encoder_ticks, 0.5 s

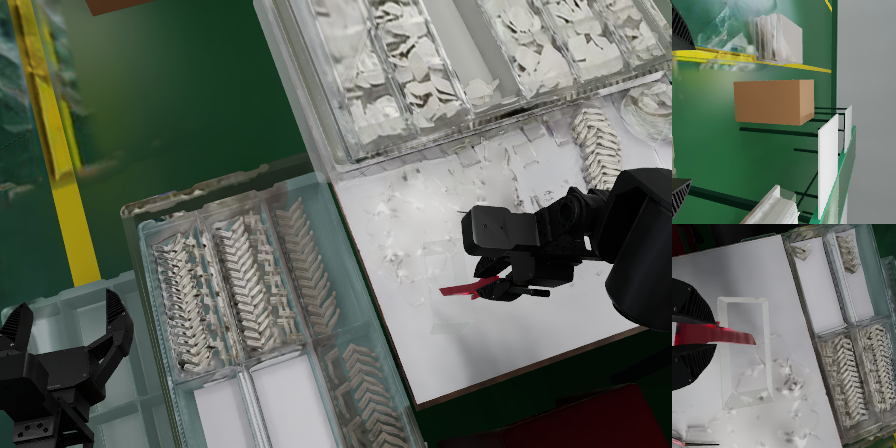R joints 77 -92 -82 -139 -40 61 55, 343 -285 111, 10 30 -95, 96 -28 1, 16. L joints 2 7 9 -157 15 77 -3, 474 223 187, 95 -15 -28, -15 -99 2, 94. Camera 136 -1 969, 38 -13 -92, -32 -95 0
2924,1005,1111,465,1598,2737,2675,16,2071,2132,2150,262,2224,2920,2011,94

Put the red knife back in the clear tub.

2956,916,1133,474,1578,2784,2603,0,2071,2132,2150,262,2224,2920,2011,94
